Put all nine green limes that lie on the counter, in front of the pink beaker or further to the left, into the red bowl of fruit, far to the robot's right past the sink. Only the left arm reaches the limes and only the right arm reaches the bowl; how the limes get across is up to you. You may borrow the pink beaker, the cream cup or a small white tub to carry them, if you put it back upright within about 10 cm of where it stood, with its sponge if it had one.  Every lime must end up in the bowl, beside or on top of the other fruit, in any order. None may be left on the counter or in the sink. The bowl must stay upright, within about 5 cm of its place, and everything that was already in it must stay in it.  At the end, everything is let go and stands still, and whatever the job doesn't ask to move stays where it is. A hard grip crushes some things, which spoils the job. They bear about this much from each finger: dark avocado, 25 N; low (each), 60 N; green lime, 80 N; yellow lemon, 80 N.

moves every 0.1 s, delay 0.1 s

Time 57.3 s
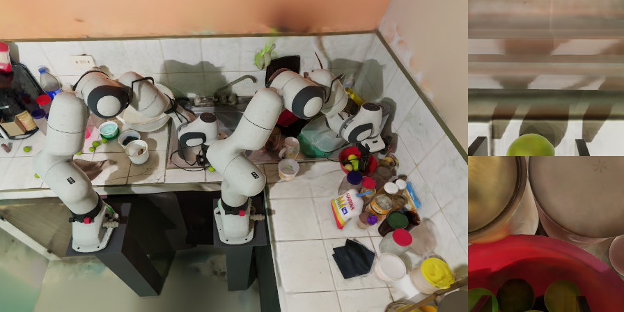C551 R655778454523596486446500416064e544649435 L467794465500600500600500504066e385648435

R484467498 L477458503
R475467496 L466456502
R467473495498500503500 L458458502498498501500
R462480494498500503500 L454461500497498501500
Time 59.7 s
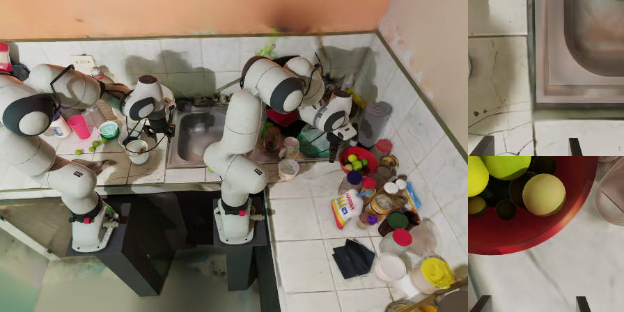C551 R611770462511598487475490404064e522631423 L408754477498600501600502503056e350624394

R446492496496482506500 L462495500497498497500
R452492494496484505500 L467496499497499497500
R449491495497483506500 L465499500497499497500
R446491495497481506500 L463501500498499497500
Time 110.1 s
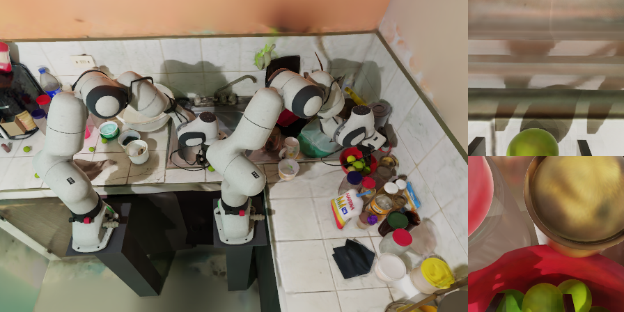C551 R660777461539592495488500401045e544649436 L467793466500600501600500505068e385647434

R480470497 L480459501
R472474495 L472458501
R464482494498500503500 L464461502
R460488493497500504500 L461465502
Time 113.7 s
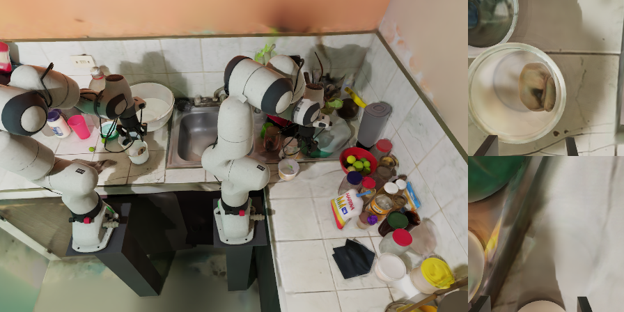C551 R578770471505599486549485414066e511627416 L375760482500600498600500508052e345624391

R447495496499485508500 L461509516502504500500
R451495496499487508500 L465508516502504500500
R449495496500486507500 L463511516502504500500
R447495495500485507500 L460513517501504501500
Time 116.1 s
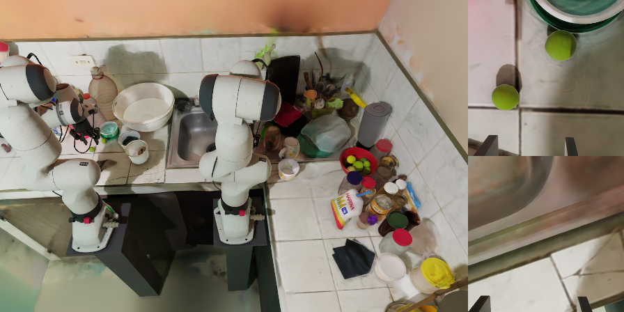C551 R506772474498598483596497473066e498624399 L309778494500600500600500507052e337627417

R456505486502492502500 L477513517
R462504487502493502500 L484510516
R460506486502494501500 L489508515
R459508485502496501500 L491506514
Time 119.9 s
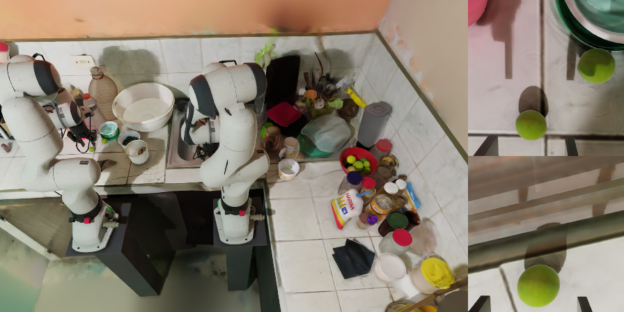C551 R467789464497599486598500481066e490625413 L304788497501600500600499506052e335632428

R500522501498497500500 L496531505
R499516504498497500500 L495523507
R498509505499497501500 L495515508
R497504506499497501500 L495511509
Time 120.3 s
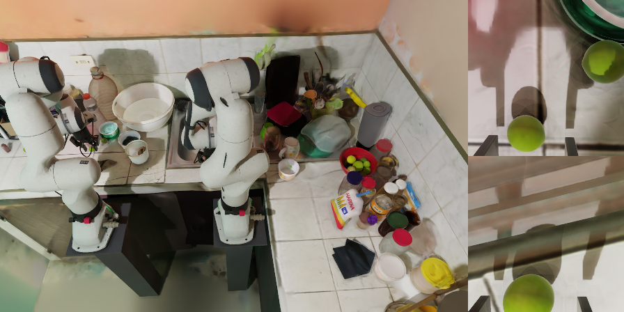C551 R468795463498599485598499481066e487627421 L305794496500600500600500506052e334634434

R497501506500497501500 L495509508
R497500505500497501500 L495509508
R498500505500497501500 L495509508
R498500504499497501500 L496509508
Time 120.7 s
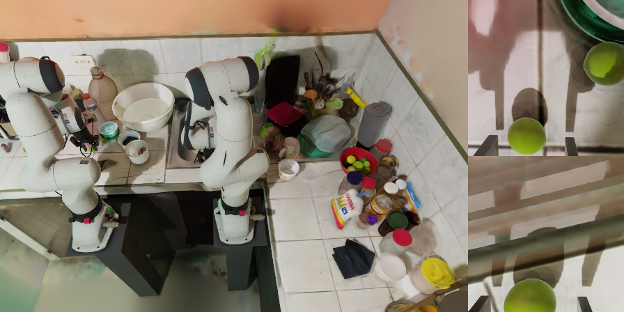C551 R468795463498599485598499482066e487627422 L304794497500600500600500505052e333635435

R499500504499498501484 L496509507499501500489
R499501502499499501484 L497507505499501500489
R500501501499499501484 L498505503499500500489
hold
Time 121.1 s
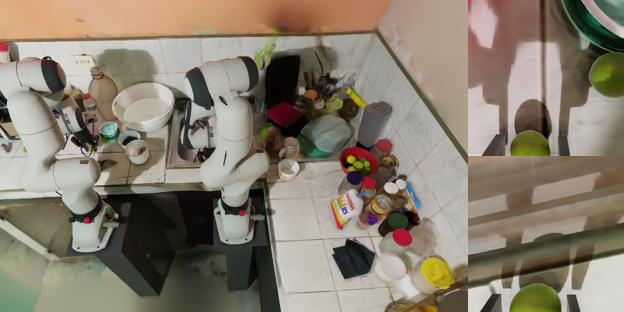C551 R467795465497599485599500484050e486627423 L303796498500600499600500505041e333636437

hold
L501497499
L501496498
L501496498
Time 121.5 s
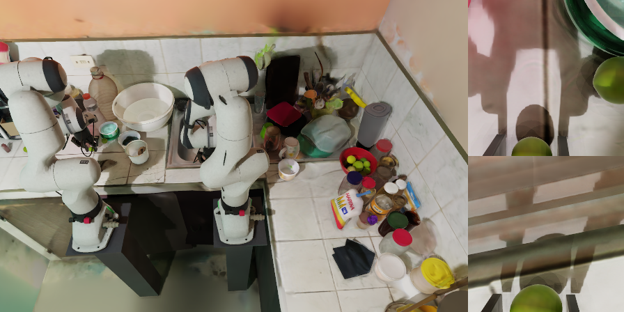C551 R467795464497599485599500484050e486628424 L303797499500600499600500505041e333637438

L501496498
L501496498
L501496498
L501496498
R501499500500500500460 L501497498500500500460
R500499500500500500460 L502498497500500500460
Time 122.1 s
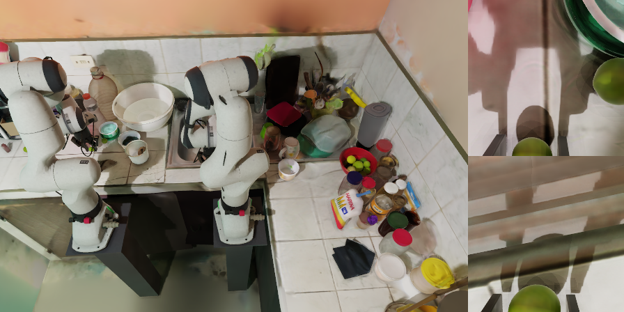C551 R467795464497599484599500484049e486628424 L303796499500600499600500505041e333637438

R500499500500500500460 L502499497500500500460
R500499500500500500467 L501499496500500500474
R500499500500500500467 L501500497500500500476
R500499500500500500467 L501500498500500500476
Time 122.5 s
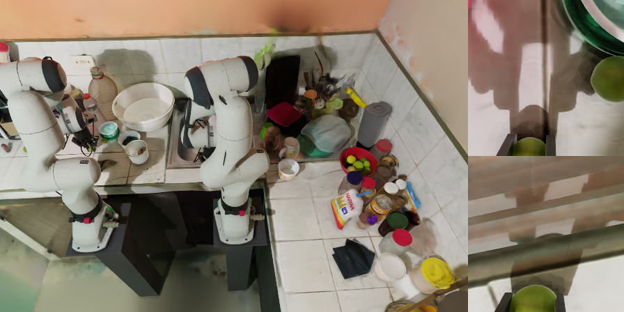C551 R467795464497599484599500484033e486628424 L303796498500600499600500505025e333637437

L500500499500500500476
hold
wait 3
R503489501 L501489501
R505478502 L503477500
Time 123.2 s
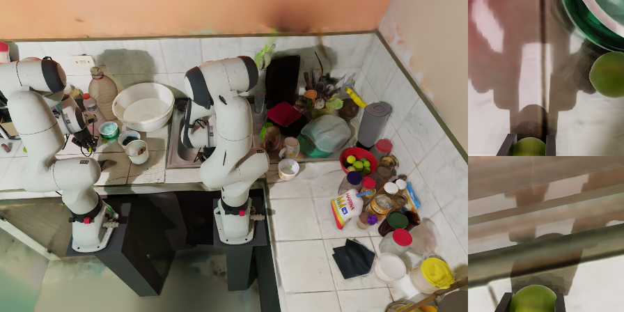C551 R468795464497599484599500484033e487627422 L304796498500600499600500505025e333635435

R521464508 L519463497
R536452514 L534453493
R552446517503500499490 L550448488
R560444517503501499490 L559447485
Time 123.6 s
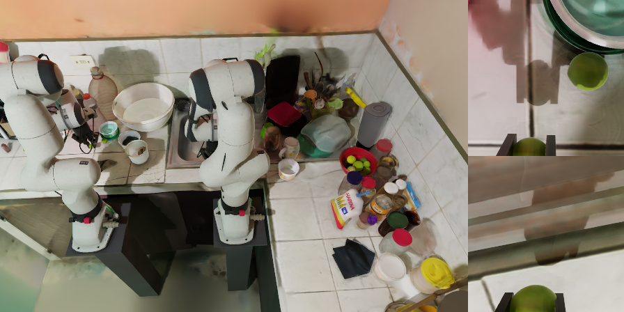C551 R475786468496598481599500483033e492625413 L311785498502600499600498505025e336631426

R564445514504500499490 L563448483
R565447512503499499490 L563449482
R564451510503501498490 L561452483
R562453508502504497490 L558455485
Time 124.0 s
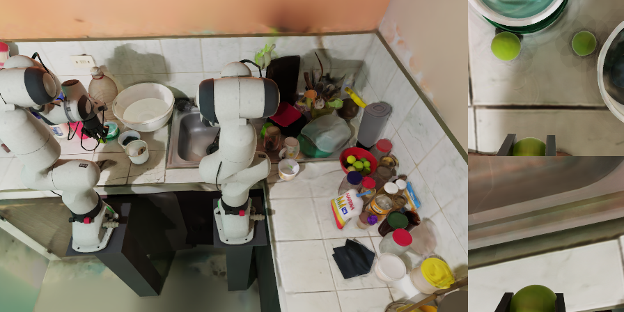C551 R494771472495598482598502482033e498624396 L331770494503600499600497505025e340625407

R555461506502506496490 L548462487501500503490
R548468504502508496490 L541469490501500504490
R543474503501509495490 L535477491501500503490
R541478502501510495490 L534482493500499503490
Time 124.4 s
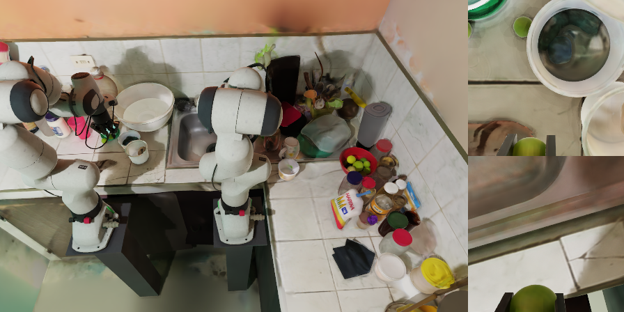C551 R509760473494598484596501473033e498625387 L346760490502600499600498504025e342624394

R542481501500511494490 L536486494
R543482501500513494490 L539487494
R544484500500515494490 L541490494
R545486500500516493490 L543492494
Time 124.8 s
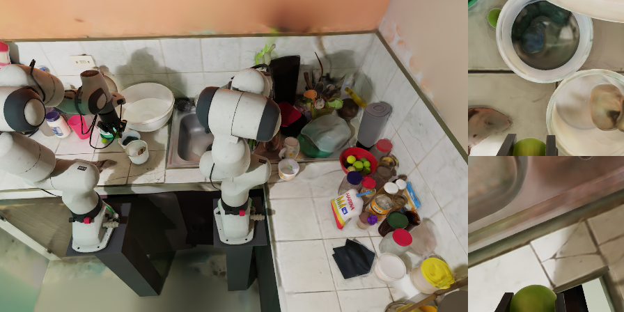C551 R521756473493599484592500462033e497626385 L357757487500600499600500503025e343624389

R546488499500517493490 L544495494
R546491498499518493490 L545498494
R546494498498518493490 L545501494
R547496498498519493490 L545503495
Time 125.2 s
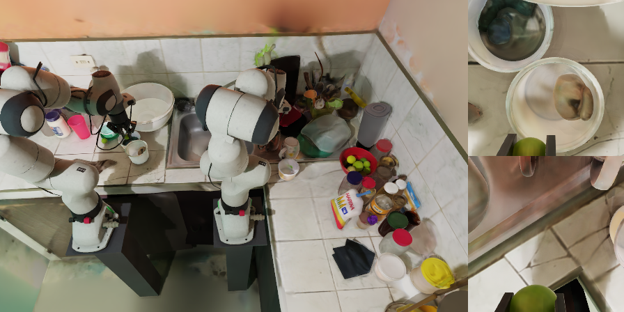C551 R533752472493599486585498447033e496626385 L369756484500600499600500503025e344624387

R548500499497519492490 L545507496
R549503499497519492490 L545510497
R550506499497519491490 L547513499
R550507500497520490490 L548516500
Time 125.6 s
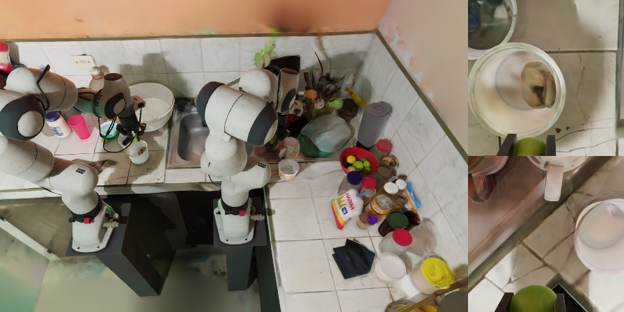C551 R545750470494599487573496432033e496625387 L380757480499600499600501503025e346624388

R551508501498520489490 L549517500
R551508501499520489490 L551517501
R551509501500520489490 L552516502
R552508501500520489490 L553516502
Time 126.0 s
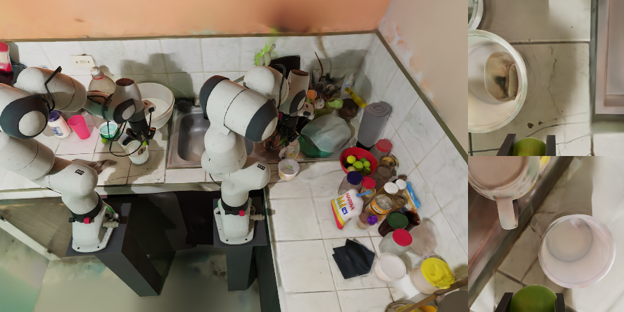C551 R558751468498599488557492418033e497625391 L391760478499600500600501503025e348624392

R552508501500519489490 L554517501
R552508501500519489490 L554517501
R551508501501519488490 L555517500
R551508501501519488490 L554517501
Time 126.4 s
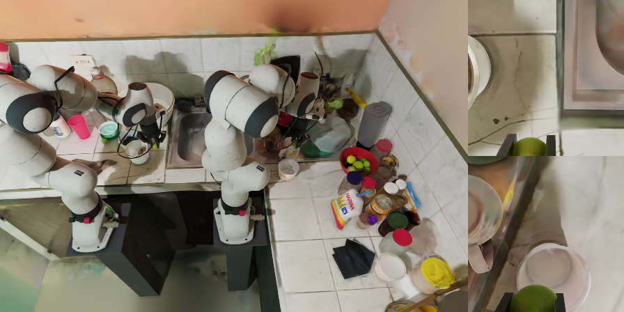C551 R571751466503599490540490409033e499624394 L403764475499600500600501504025e352625398

R551508500502518489490 L554518501
R551508500502518489490 L553518501
R551508500502517489490 L553519501
R551508501502517489490 L553519501
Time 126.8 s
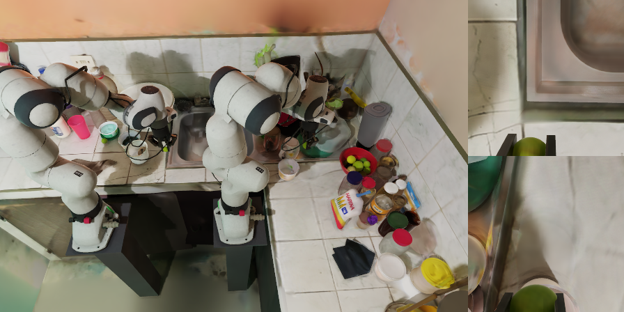C551 R584752464509599493521491403033e502624398 L415767473500600499600500505025e356626404

R550508502502516490490 L553519501
R551508502502515490490 L553519501
R551508502502514490490 L554519501
R551508503502514490490 L554520500
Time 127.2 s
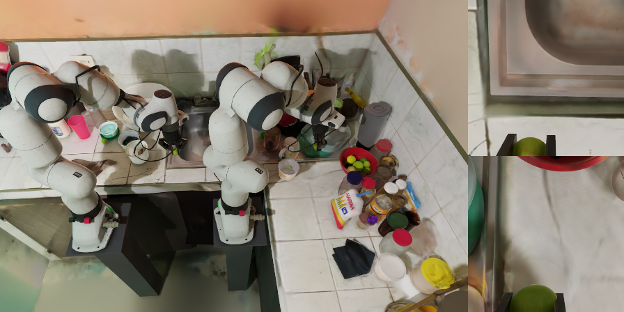C551 R596752462515599495505495400033e506625402 L427770471500600499600500505025e360628412

R551509503502513491490 L555520500
R551509504502512492490 L555521499
R551509504502510492490 L555521499
R551509506502510493490 L555521499
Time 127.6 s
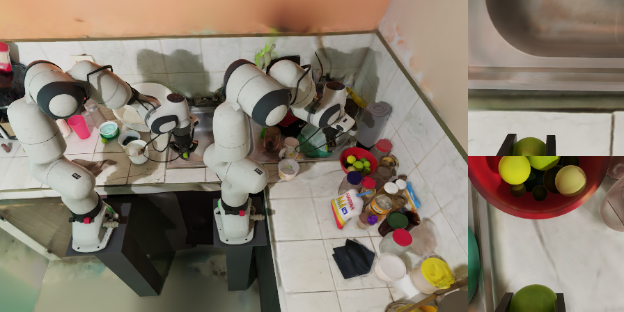C551 R609752460521598496493497400033e510626407 L440773468500600499600500505025e366631418

R549509508502507494490 L554521499
R547510510502505496490 L552521500
R536510511501503497490 L540519502
R532510511 L535518503
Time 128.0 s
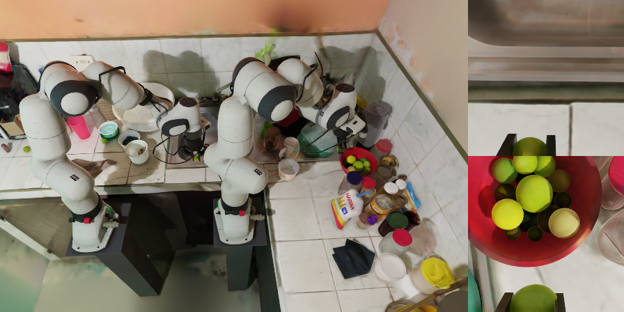C551 R621753459524597496487499401033e516627413 L452777466501600498600499504025e371635424

R528509511 L531517504
R526508511 L530515503
R523507511 L527514503
R517507510 L525514503
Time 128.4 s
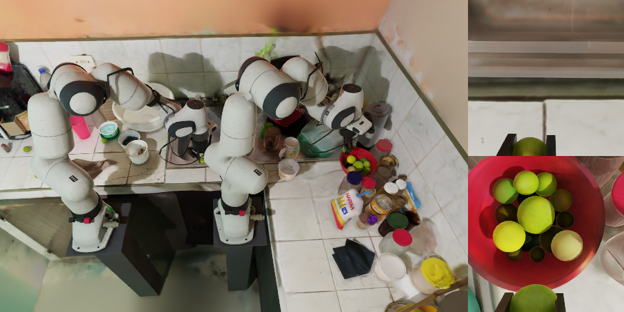C551 R627753459524597496486499401033e519629416 L458779465501600498600499504025e375638427

R512508511 L522513504
R508508511 L520513504
R506507511 L519513504
R505507510 L518513504
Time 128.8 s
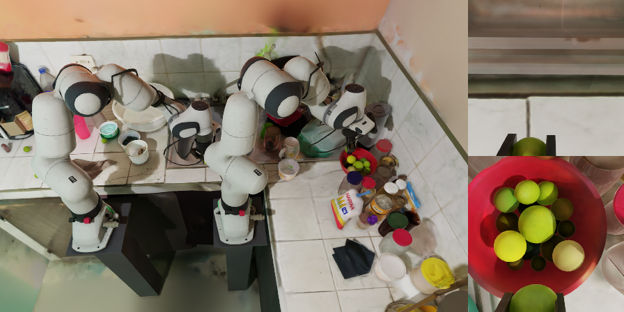C551 R629753459524597496486499401033e520629418 L462780464501600498600499504025e377639428

R505507510 L518513504
R504507510 L516512504
R503506509 L513511504
R501503507 L511511505
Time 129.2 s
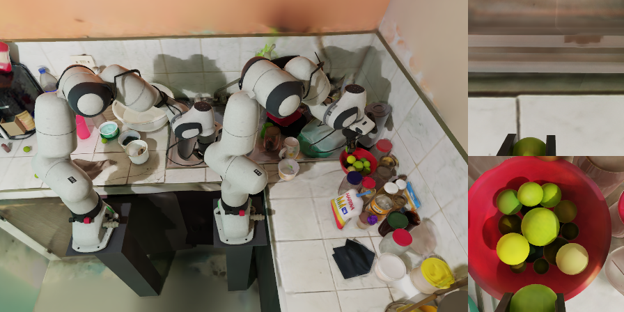C551 R630755461525597496487499401033e521630419 L464780464501600498600499504025e379640429

R500501504 L509510505
R500498501 L509510505
R499497500 L509510505
R499498499 L509509504
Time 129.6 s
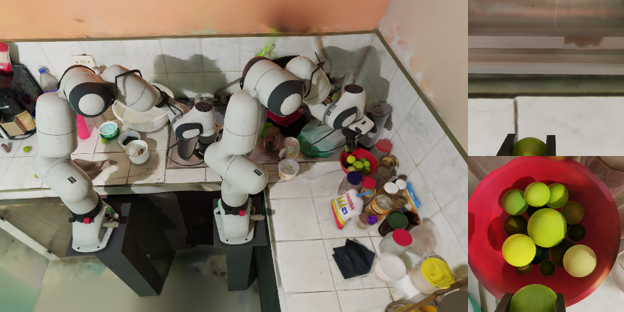C551 R631756462525597496487499401033e522631420 L465781465501600499600499505025e380641430

R498498499 L507507503
R498498498 L504504502
R498498498
R498498498 L499498500
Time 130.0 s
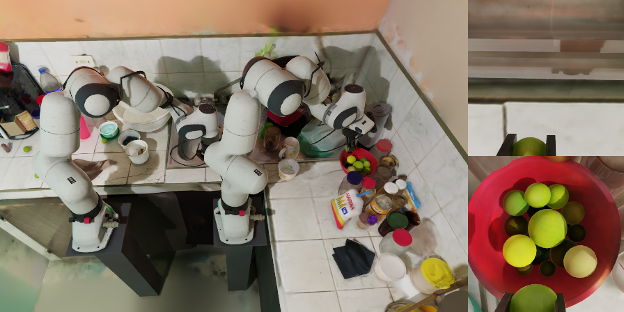C551 R631756462526597496487499401033e522631420 L467784465500600499600500505025e382643431

R498498498 L498497500
R498498498 L497497499
R498498498 L497497499
R498498498 L497497499
R498498499 L497497499
R498499499 L497497499
R498499499 L497497499
R497499499 L497497499
R497500499 L497498498
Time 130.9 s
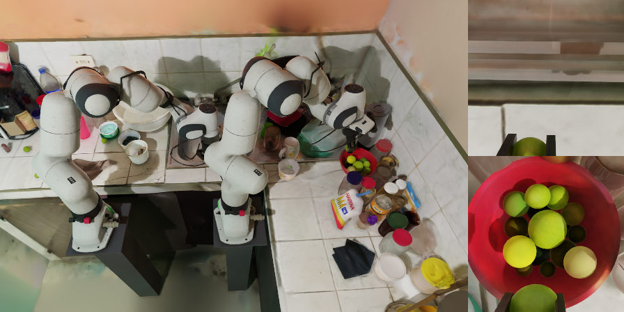C551 R631755462526597496487500401033e522631420 L467783466500600499600500505025e382643431

R497501499 L497499498
R497501499 L498500498
R498501499
hold
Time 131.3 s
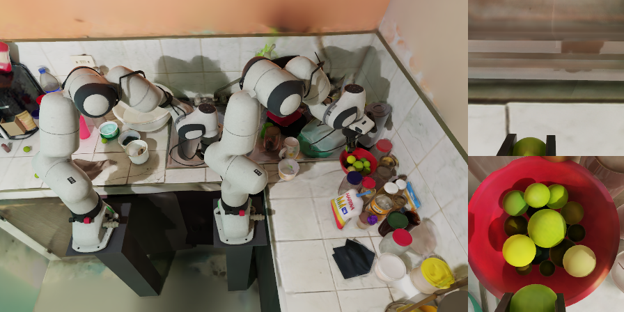C551 R631755462525597496487500401033e522630420 L466783465500600499600500505025e381643431

hold
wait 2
R509503503502495499490 L502507500
R519507507504490498490 L502513500
R529510510506485496490 L502519500
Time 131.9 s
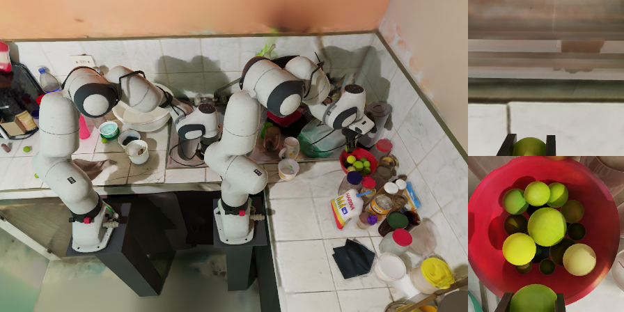C551 R631755462525597499489502401033e522631420 L466783465499600499600501505025e382643431

R536515511506484495490 L503524501
R540521511505483494490 L504528502
R543524513504483494490 L505529502
R545526516504483494490 L506528502
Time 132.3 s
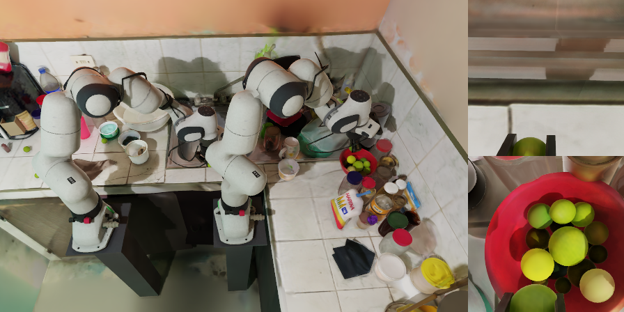C551 R637756464529595511506510401033e526632420 L465788465499600499600501505025e383645432

R546528517505483495490 L507526502
R544532516505483495490 L507521503
R542535515505483495490 L508517504
R535540512505483495490 L508513505
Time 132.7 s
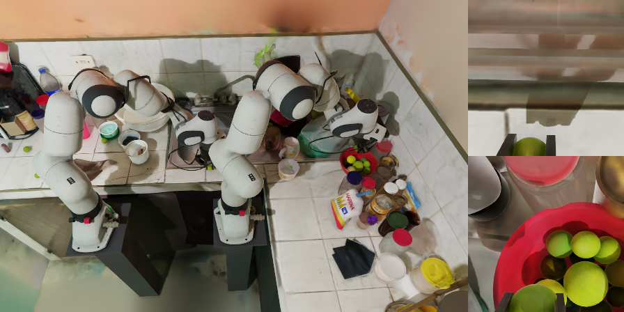C551 R646761467530593522523515404033e535637421 L465792464499600499600501505025e385647433

R528544511506483495490 L508510505
R522542509505488496490 L508509505
R518539507503494497490 L509508505
R516531507502498498490 L509508505
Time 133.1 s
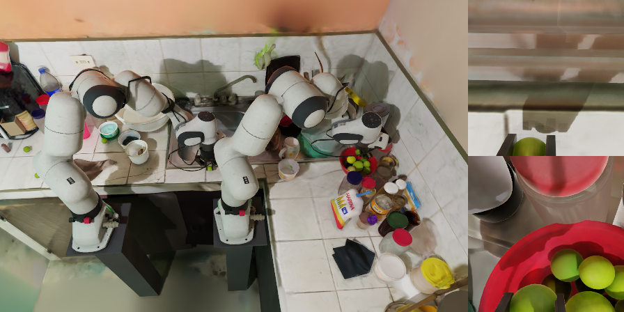C551 R650770468529591530536519409033e543641420 L465793464499600499600501505025e385647434

R513525508 L508508505
R512520509 L508508504
R512517507 L506507503
R512514505501499499516 L504505502500500500536
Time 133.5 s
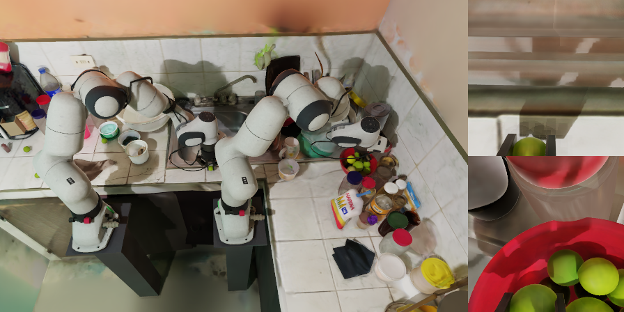C551 R650774469529591530536519409033e546644420 L466795465500600499600500505025e386648435

R512513504501499499516 L502502501500500500536
R512513504501499499516 L500499500501500500536
R512513504501499499510 L499497500501500500527
R511514504 L498497499501500500515
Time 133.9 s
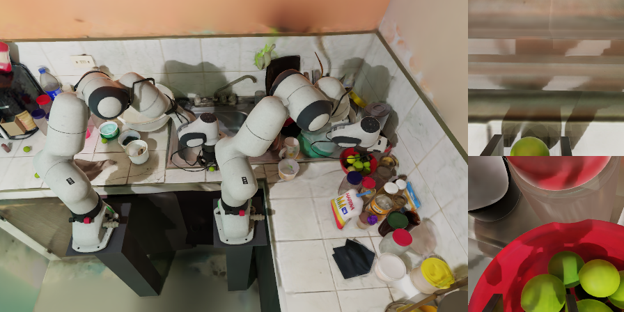C551 R650774469529591531537519409049e547644420 L467796465500600499600500505056e387650435

R510514503 L498497499
R507512502 L497497500
R504508502 L497497500
R501502502 L497497500
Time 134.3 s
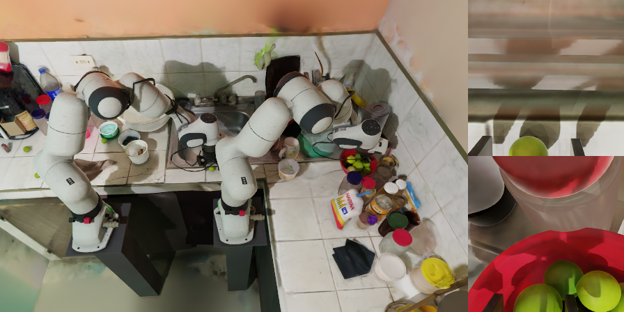C551 R653778470529590531537519409048e549647420 L467796465500600499600500505060e387650435

R499498501 L497497499
R498496500 L497497499
R498496499 L497498498
R497497499 L497499498
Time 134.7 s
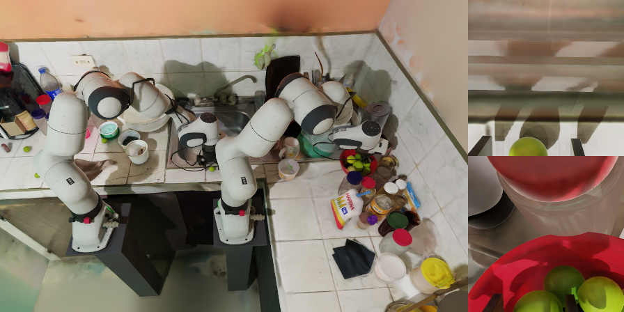C551 R654778470530590532537519409048e550648420 L467795466500600500600500505060e387649435

R497485499 L496488499
R497473499499500500500 L497477499
R489469498497500501500 L488467503
R480470497496500503500 L477461504
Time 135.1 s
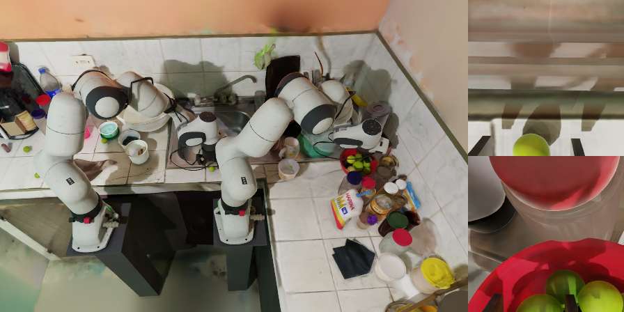C551 R655774471531590532538519409048e548646420 L467791466500600502600499505060e385646433

R471476496495501505500 L470461504
R464484493493501506500 L463463503496501500500
R461491491492501506500 L460466503495502500500
R460494490492501506500 L459468503495502500500
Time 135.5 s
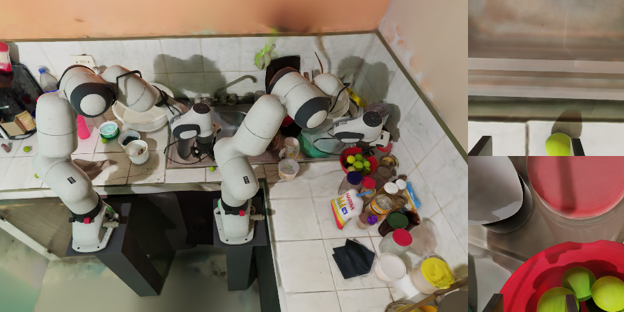C551 R650768472529591529538517409048e543642422 L458780470500600503600500506060e377639428

R467496489493502505500 L470477500495502500500
R467496489493501505500 L471478500496502499500
R466496488492501506500 L470477499496502499500
R464496489492500506500 L466474501496502499500
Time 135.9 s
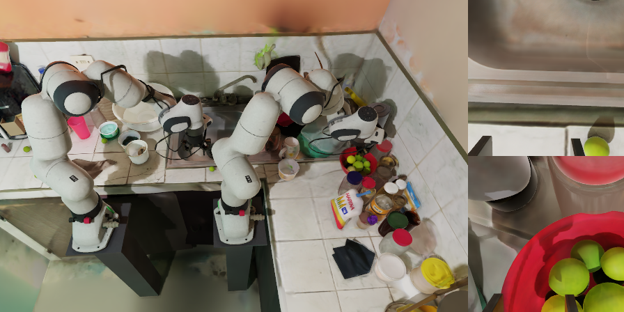C551 R643768472526593525538514409048e539639423 L448773473499600503600501506060e370634422

R468495489493501505500 L471477501496502499500
R466495490492500505500 L470475502496503499500
R463495489491499505500 L469474502496503499500
R460496489490499505500 L466472503496504499500
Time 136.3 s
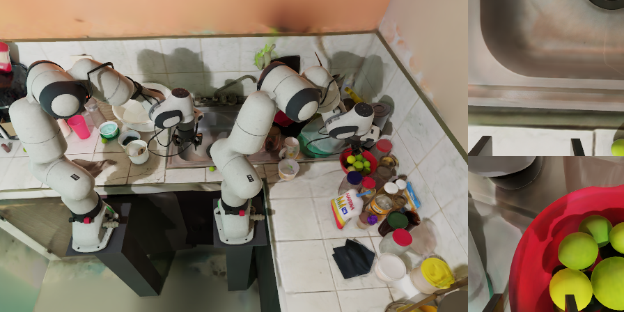C551 R637768473522595521539511409048e535637423 L438766476499600503600501506060e364630416

R465495489491500504500 L472476502497503498500
R459495489490499504500 L470477503497504498500
R453496489488497505500 L468477503498504498500
R456496488488498505500 L472481503497504498500
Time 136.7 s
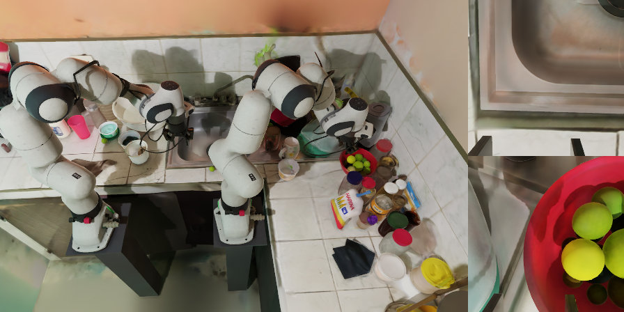C551 R628769473518597514542505410048e531635424 L428760478498600503600502505060e358627409

R451495489488497504500 L469482505498504498500
R449495488487496504500 L466483506498505498500
R456495487489497503500 L473487504497504498500
R453494488489496502509 L470489504497505497500
